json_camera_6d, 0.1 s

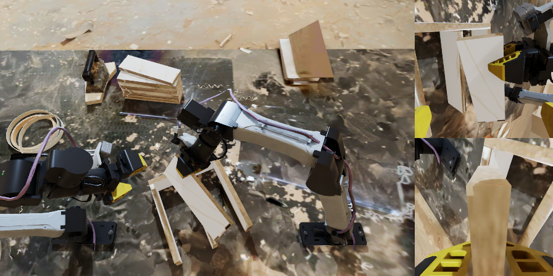R -64 104 724, -50 73 47, 60 -9 79, 16. L -185 99 632, 69 2 73, 56 -66 -51, 93. Camera 859, -1 -52 -85
{"right": {"position": [-0.064, 0.104, 0.724], "rotation": [-0.620, -0.680, 0.391, 0.602, -0.092, 0.793], "gripper": 0.016}, "left": {"position": [-0.185, 0.099, 0.632], "rotation": [-0.467, -0.751, 0.467, 0.556, -0.660, -0.506], "gripper": 0.093}}

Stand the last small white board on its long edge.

{"right": {"position": [-0.052, 0.131, 0.706], "rotation": [-0.724, -0.627, 0.289, 0.548, -0.266, 0.793], "gripper": 0.000}, "left": {"position": [-0.227, 0.109, 0.636], "rotation": [-0.461, -0.756, 0.464, 0.601, -0.651, -0.463], "gripper": 0.094}}
